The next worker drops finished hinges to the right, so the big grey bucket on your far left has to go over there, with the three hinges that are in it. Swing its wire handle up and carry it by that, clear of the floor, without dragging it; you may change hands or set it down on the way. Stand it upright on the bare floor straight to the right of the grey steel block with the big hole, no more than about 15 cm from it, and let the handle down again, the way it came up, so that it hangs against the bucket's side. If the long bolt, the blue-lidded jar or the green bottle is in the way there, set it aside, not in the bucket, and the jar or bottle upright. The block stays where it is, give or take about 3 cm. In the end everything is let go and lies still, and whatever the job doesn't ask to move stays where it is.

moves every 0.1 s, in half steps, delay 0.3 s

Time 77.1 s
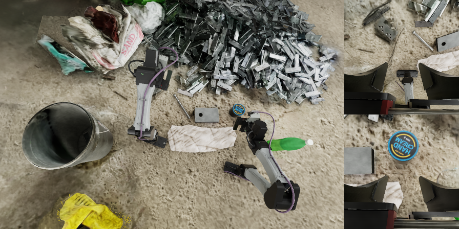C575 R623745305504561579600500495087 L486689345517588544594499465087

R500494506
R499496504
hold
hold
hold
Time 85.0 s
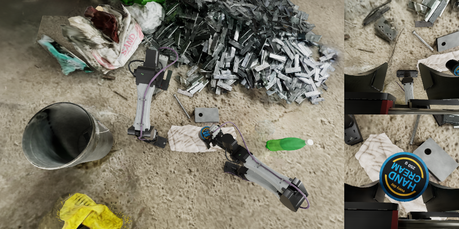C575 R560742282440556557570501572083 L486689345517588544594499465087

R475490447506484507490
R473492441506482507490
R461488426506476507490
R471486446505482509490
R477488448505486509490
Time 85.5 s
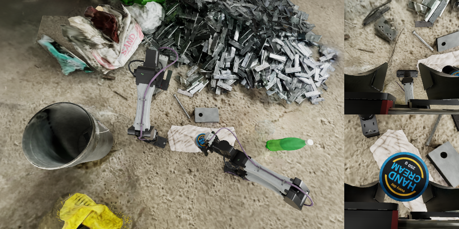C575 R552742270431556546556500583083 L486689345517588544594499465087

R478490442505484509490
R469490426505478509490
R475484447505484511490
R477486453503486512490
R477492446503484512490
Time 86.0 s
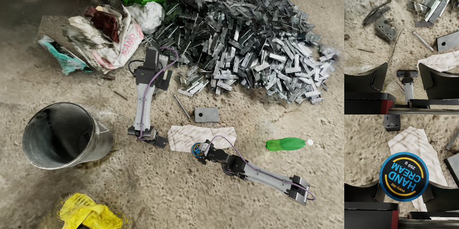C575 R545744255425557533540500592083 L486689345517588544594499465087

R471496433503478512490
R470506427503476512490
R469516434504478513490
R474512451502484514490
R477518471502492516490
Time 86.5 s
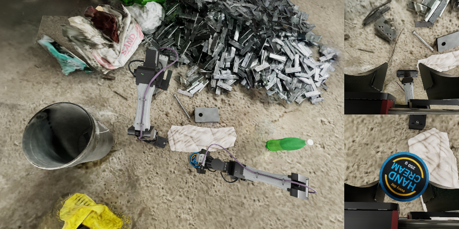C575 R541745241420558519523500597083 L486689345517588544594499465087

R477516486503498518490
R479510491503498518490
R481504497503500518490
R478496502501502520490
R480488501501502520490
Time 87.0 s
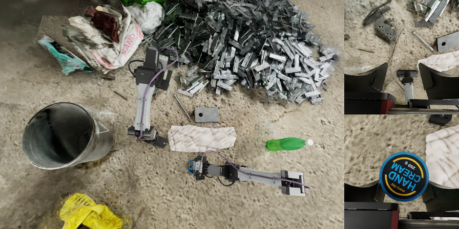C575 R539755232420560509511500599083 L486689345517588544594499465087

R484488502503502518490
R486486502503502518490
R492490500501502512490
R500494500500502508490
R502494499502502506490
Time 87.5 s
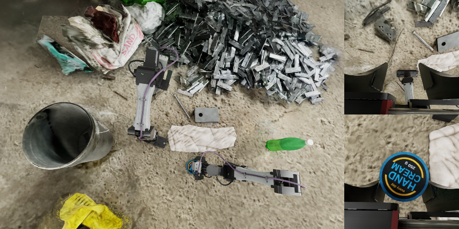C575 R538758232419558509511500599083 L486689345517588544594499465087

R506498500501502504490
R510502499500502500490
R516506498499502498490
R514506498
R514504498
R512504499500502500514
R512504499500502500505
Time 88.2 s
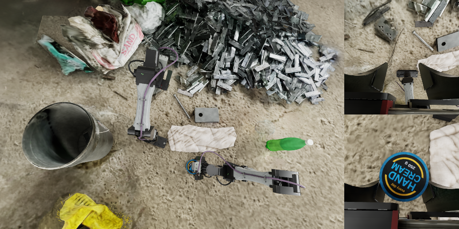C575 R538759232419559509511500599083 L486689345517588544594499465087

R512504499
R514504498
R512504499
R508502500
R504500501
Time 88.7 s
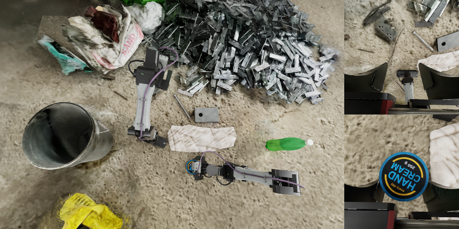C575 R538759231419559508511500599087 L486689345517588544594499465087

hold
hold
hold
hold
hold
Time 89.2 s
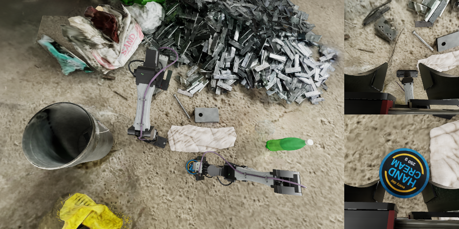C575 R539759231419558509511500599087 L486689345517588544594499465087

R514498498 L472510495498490509460
R528494496 L443520489498480515460
R534494495 L432524488497478519463
R542494495 L417518484502474522486
R550496494499500490500 L412508483507472525492
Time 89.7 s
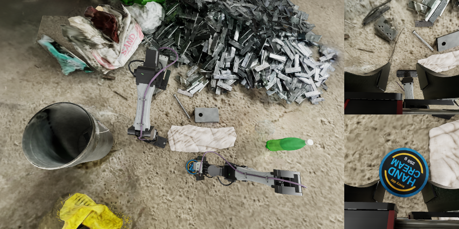C575 R540759231419557509512500599087 L485690345516589543594499466060

R552498494499500488500 L419506483507474525500
R552490494498500486500 L415508484506474528500
R556488493497500482500 L411512487506474529500
R552490494497500482500 L413510487504476528500
R545468496498500484500 L411508487504476530500
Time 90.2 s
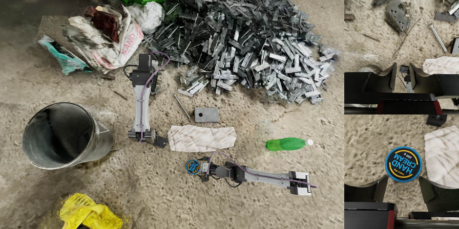C575 R545752231415552510512500599087 L471697342498592540598510483035

R538450496498500486500 L409508486505474532500
R532446495499500488500 L415508484504476530500
R530440496499500488500 L413506485505476532500
R532438497498500486500 L411504485505476532500
R529436498499500488500 L415504484505476532500
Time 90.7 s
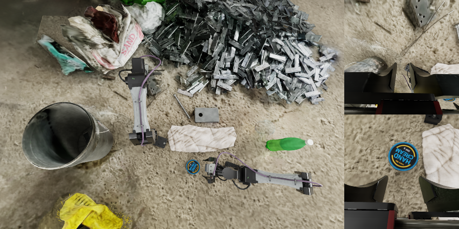C575 R552744230416554510512500599087 L456702339479591535597523499035

R522460498499500488500 L410504483505474532500
R520490499499500488500 L406506482503472534500
R516504500499500488500 L415500484505476532500
R510498499500500492500 L413500485503474534500
R506494500 L408500484504474536500
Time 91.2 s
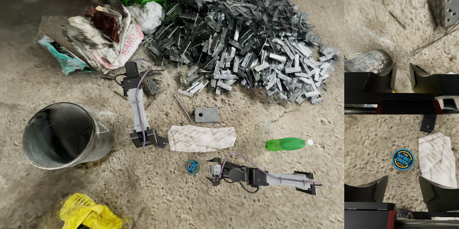C575 R555732229417555510512500599087 L441708336461588528592537513035

R504490501 L419500485503476532500
R500490500 L414502482501474535500
R500494500 L408502484500472537500
L419502485499474534500
R500504500 L415504484497472534500
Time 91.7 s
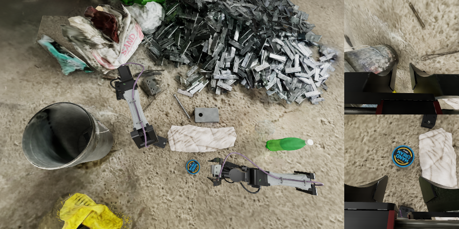C575 R557732229419557510512500599087 L427713333444581519582550527035

L411508485497468534500
L423506484496472530500
L419506483494470533500
L414506482496468537500
L429502482496472532500
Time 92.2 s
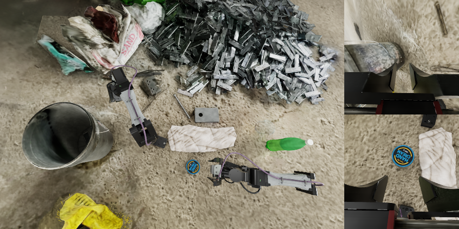C575 R557732229419558510512500599087 L413716330430571508568563539035

L428504478494470533500
L423500478494466537500
L412504473493460541500
L412510468491456542500
L421504468493456543500
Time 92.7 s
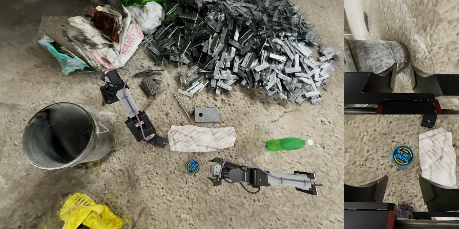C575 R557732229419558510512500599087 L400720328420560494551572547035

L430496472495458543500
L447488475496466538500
L456484477497468536500
L461480480499470534500
L465482479498470532500
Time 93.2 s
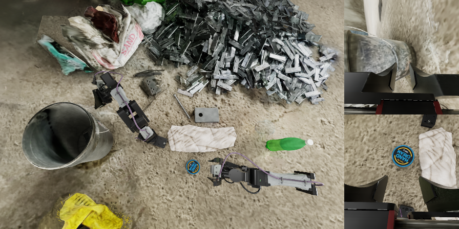C575 R557732229419558510512500599087 L386726324414544473526582550035

L470482481499472527500
L473476485502474529500
L473474487502474529500
L475478486500472529500
L475480484500472529500
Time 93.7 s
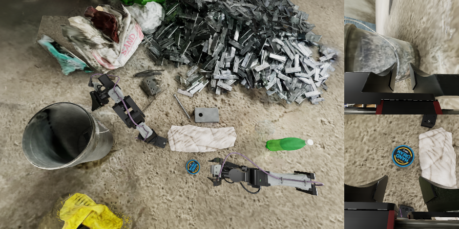C575 R557732229419558510512500599087 L381727321414532460509586550035

L481480484501476525500
L488478487501480520500
L491476490500486516500
L493480491500488515500
L495484491499490511500
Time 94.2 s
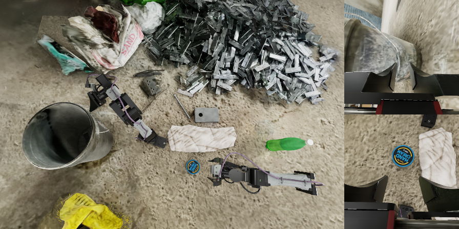C575 R557732229419558510512500599087 L377727319416523452495587550035

L495486491498490509500
L496490493498492507500
L497492497499494504500
L499496498
hold
